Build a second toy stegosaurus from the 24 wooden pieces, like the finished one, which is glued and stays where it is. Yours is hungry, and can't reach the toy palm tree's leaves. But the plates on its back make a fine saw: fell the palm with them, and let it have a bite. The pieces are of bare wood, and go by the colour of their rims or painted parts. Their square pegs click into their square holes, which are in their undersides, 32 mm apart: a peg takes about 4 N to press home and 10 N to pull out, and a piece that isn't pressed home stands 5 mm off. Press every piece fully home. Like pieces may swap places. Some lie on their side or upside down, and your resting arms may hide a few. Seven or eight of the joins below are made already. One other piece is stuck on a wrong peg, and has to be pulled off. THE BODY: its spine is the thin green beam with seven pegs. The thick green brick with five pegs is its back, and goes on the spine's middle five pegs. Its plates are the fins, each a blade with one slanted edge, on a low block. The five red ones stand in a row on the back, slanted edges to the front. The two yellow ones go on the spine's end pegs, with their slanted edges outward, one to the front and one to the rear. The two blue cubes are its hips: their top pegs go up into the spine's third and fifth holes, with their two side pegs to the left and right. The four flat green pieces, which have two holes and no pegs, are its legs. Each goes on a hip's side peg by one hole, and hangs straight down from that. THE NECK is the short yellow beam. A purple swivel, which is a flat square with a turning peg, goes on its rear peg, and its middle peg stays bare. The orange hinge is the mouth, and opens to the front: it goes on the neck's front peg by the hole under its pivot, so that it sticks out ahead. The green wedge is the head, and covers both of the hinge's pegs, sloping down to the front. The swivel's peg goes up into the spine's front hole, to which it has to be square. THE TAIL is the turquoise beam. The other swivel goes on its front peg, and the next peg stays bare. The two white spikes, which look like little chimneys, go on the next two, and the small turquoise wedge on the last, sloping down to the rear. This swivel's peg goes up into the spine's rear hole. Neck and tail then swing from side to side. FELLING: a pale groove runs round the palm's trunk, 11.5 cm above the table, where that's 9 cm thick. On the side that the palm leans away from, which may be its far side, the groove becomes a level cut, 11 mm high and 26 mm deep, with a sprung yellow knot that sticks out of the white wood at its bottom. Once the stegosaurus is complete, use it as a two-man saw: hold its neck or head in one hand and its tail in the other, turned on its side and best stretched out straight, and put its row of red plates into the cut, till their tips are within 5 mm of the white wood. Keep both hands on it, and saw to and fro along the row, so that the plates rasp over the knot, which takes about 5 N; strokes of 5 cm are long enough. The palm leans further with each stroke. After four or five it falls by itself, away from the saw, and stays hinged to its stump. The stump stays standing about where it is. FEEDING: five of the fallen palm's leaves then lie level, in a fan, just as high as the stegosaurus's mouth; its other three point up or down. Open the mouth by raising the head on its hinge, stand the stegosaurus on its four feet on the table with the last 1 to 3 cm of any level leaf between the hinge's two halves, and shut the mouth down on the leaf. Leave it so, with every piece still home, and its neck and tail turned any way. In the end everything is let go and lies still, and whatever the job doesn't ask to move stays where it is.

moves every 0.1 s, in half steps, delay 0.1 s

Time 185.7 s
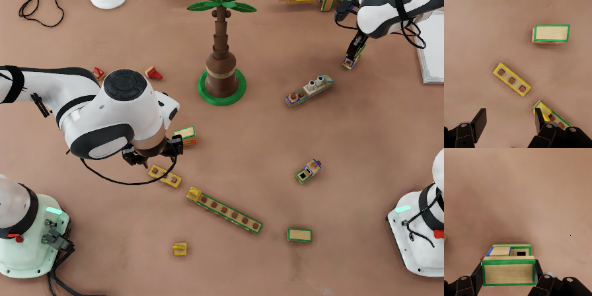C566 R605751446500600500560500580064e635608363 L460725341500600500597500523065e372593297

R500536487
R499534488
R499534488
R499534488
R499524493
R499514497499500502490
R498512499
R498510504
R498510504
R498510504
R498510504
R498510504
R498510504
R498510504
R498510504
R498510504
R498510504
R498510504
R498510504
R498510504
R498510504
R498504504
R498498504
R498498504501500503514
R498498504501500503511
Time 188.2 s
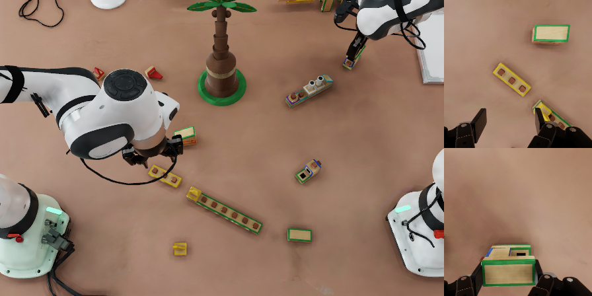C566 R606752445501600500560500580064e635608363 L460725341500600500597500523065e372593297

R498498504501500503511
R498498504501500503507
R498498504
R498498504
R498498504
R498498504
hold
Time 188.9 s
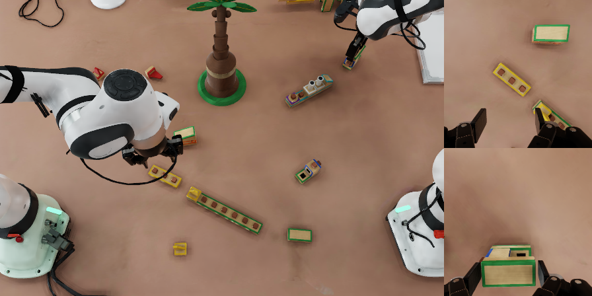C566 R605752445500600500560500580075e635608363 L460725341500600500597500523065e372593297

hold
hold
R498486499
R496472498
R496446498
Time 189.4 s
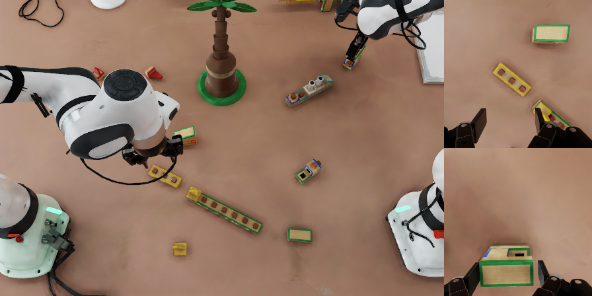C566 R606752446500600501560500580075e635608363 L460725341500600500597500523065e372593297

R500420496
R501426489504514493500
R503438481509528487500
R501462473515540485500
R500480466518546483500
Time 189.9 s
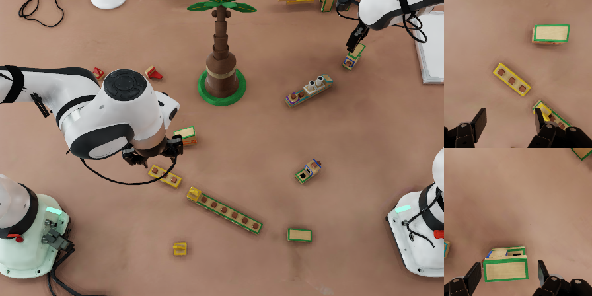C566 R604744448499600504566498575075e634605359 L460725341500600500597500523065e372593297

R503490468521548482500
R505490469525548484500
R508488472525548486500
R507484474527550487500
R507482474529550488475
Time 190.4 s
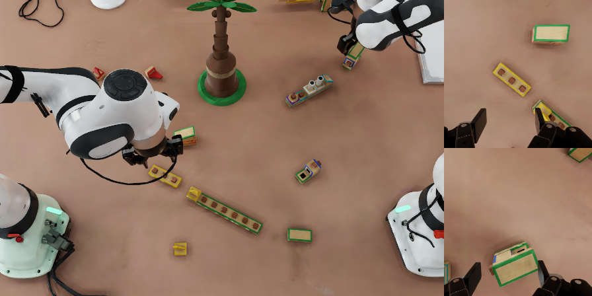C566 R602746445509599514584485552075e630603356 L460725341500600500597500523065e372593297

R504480475530548491475
R502480474531548492476
R502480474532548494493
R503480477534546495500
R502480479535546498500
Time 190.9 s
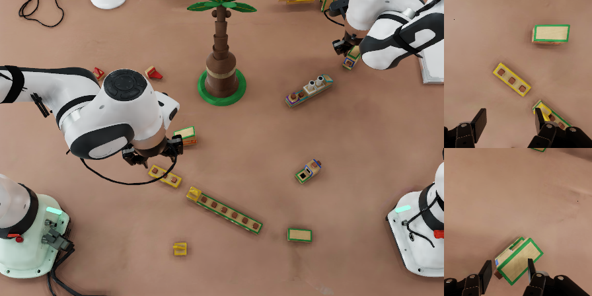C566 R602747443520595526595475520050e626603354 L460725341500600500597500523065e372593297

R502480479536546501500
R502480479536544501500
R502480479538544502500
R504478480538544502500
R506478480539544503500
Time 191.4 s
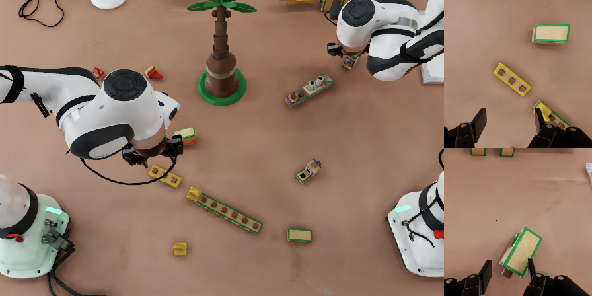C566 R600748441527589537596476488050e622603353 L460725341500600500597500523065e372593297

R505478482539542503500
R506478485541542504500
R506480485541540504500
R505480487545540505500
R504482488545538505500
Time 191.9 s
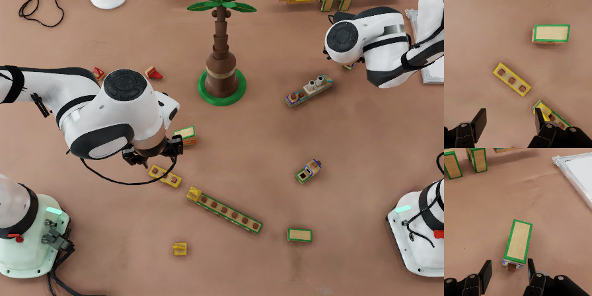C566 R599748438536581547589485458050e618603351 L460725341500600500597500523065e372593297

R505484491540532505500
R503486495534524504500
R504488497523514503500
R504490502515508501500
R507490504512504499500
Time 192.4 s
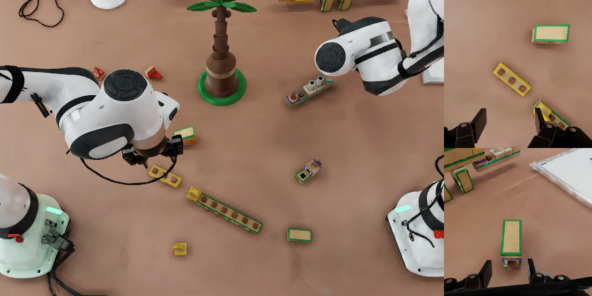C566 R598747436541574554581497441050e615603350 L460725341500600500597500523065e372593297

R507490504510502498500
R506490506510500498500
R504490505508500497500
R504492502508500497500
R503494499
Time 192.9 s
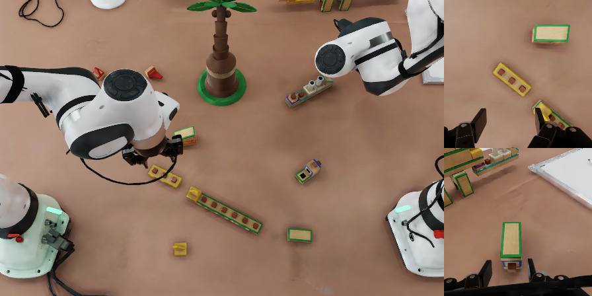C566 R599746436542572555580499440050e615603350 L460725341500600500597500523065e372593297

R503496499
R503496499
R503496499
hold
hold
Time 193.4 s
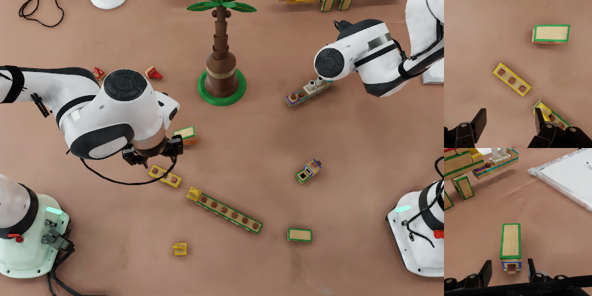C566 R599746436543570557580500440050e614603349 L460725341500600500597500523065e372593297

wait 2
R505506507
R510514512
R517526520
R518536525
R517544527
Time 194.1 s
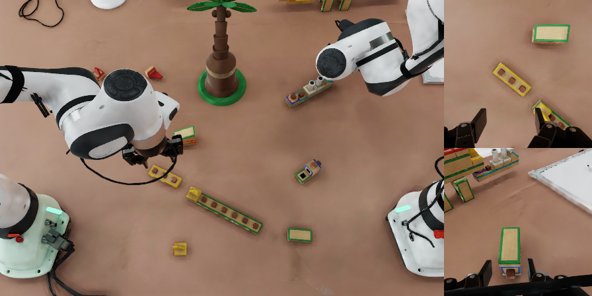C566 R601746438543569558580500441050e614603350 L460725341500600500597500523065e372593297

R513548527
R506546528495502504500
R500540525495502504500
R499538524495502504500
R499536524
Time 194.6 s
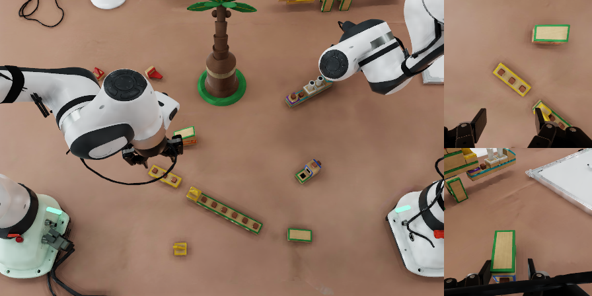C566 R604750440544569558580499440050e613605353 L460725341500600500597500523065e372593297

R500536525
R500532522
R499532520495500504500
R497530519495500504500
R496528516
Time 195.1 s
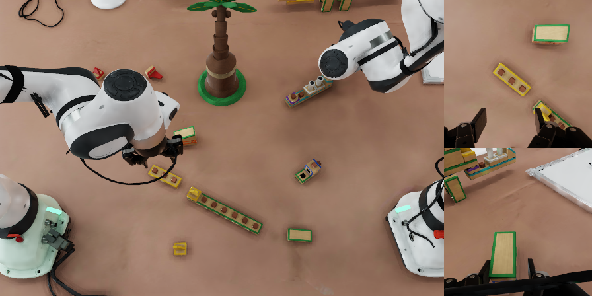C566 R605752442544569557580499440050e613606355 L460725341500600500597500523065e372593297

R496526516
R495524513
R495522513
R495522513
R495522513
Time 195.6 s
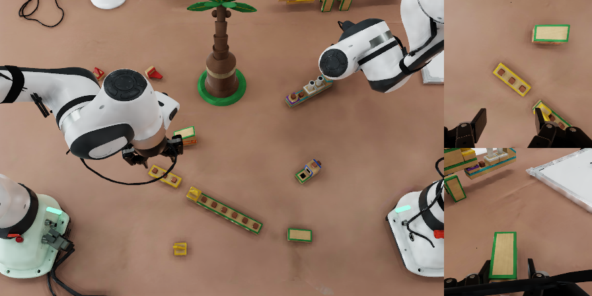C566 R605752442544569557580499440050e612607356 L460725341500600500597500523065e372593297

R496520512
R496516507
R496510503
R496502500
R495498497
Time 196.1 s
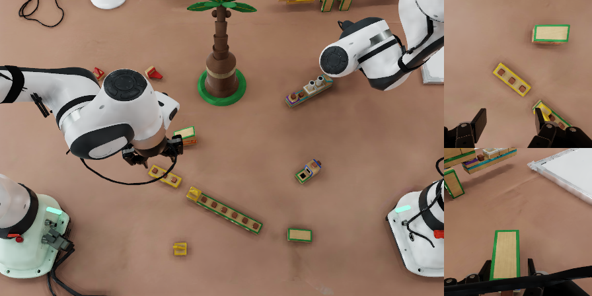C566 R605756444543571556580499440050e612609359 L460725341500600500597500523065e372593297

R496494498
R499494497
R503494499
R504494497
R504494497
R503494499
R501494498
R501494498
R501494498503500499460
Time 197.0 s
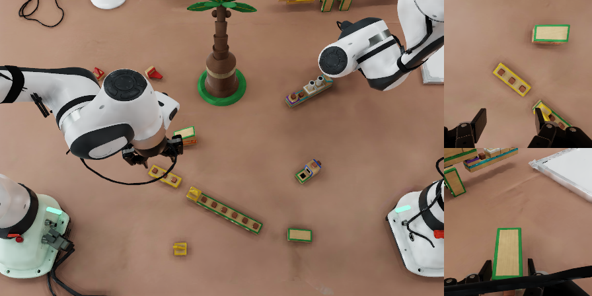C566 R604756444543571556580499440050e612609359 L460725341500600500597500523065e372593297

R501494498503500499460
R504494497501500498460
R504494497500500500468
R502494496500500500468
R502494496500500500468
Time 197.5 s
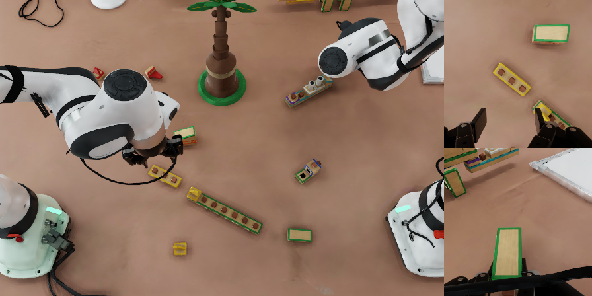C566 R604756444543571556580500440032e612609359 L460725341500600500597500523065e372593297

R502496496
R503496495
R502498496
hold
hold
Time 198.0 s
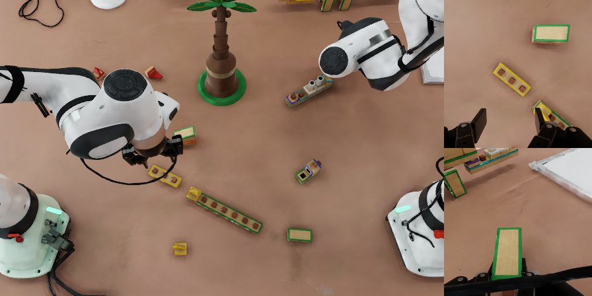C566 R604755444543571556580500440032e613608358 L460725341500600500597500523065e372593297

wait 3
R502488501
R502474501
R500446500500504509490
R500424500500506518490
R499408502498512533490
R496402503496514546490
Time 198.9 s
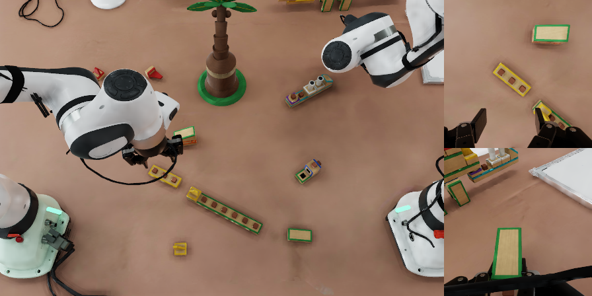C566 R604748445541571557579504439032e615605354 L460725341500600500597500523065e372593297

R497402510495518552490
R496406516496520554490
R491412525494520554490
R483418532494520554490
R479424541494520554490
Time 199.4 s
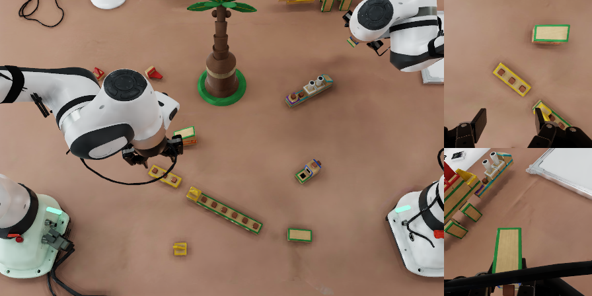C566 R603729449521583551564528428032e627597343 L460725341500600500597500523065e372593297

R477426549494520554490
R477430549494520551490
R482448538497514537490
R479448536497514535490
R482460529499512527490
